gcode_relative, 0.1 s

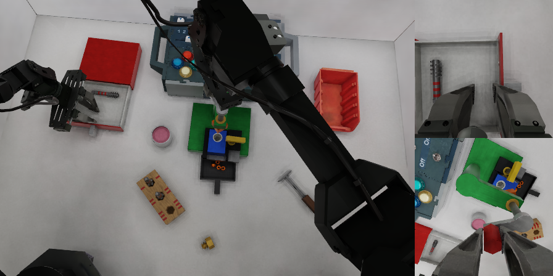R 409 21 267, -1 -1 -100, -91 -42 1, 18. L 415 332 34, -2 -33 -94, -100 7 0, 25. Camera 154 16 774, 29 1 -96, 9 -100 1

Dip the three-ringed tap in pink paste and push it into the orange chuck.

T1 G91 G1 X0.0 Y0.0 Z0.0 A0.0 B0.0 C0.0 S0.0
T2 G91 G1 X10.2 Y-0.5 Z2.9 A0.0 B-0.3 C0.0 S21.4
